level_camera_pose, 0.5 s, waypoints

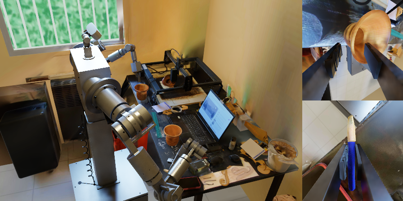R 129 1333 1146, -28 95 12, 41 0 91, 11. L -113 1212 2090, 18 88 -45, 33 -48 -81, 36. Camera 1356, 0 56 83, 100 0 0
R532833537472595512541500591011 L472803772518588455533452419036

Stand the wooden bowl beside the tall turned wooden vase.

R536811542468592522555498584000 L474813768518588455533452419029
